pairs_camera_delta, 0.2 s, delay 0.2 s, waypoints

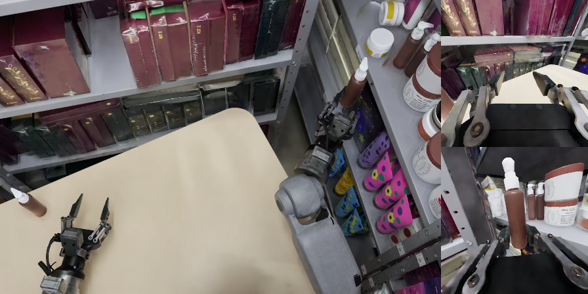R 314 -130 1067, 48 -80 35, 88 45 -18, 35. L -308 128 1081, 15 -85 50, 99 14 -6, 63. Camera 1181, 0 -40 -92

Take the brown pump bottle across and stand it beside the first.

R: position x=-117 y=+71 z=-8 rotation rx=+0.2 ry=-6.4 rz=-14.8 grip=-35 | L: position x=+68 y=-35 z=-17 rotation rx=-1.8 ry=+5.5 rz=+16.6 grip=+1
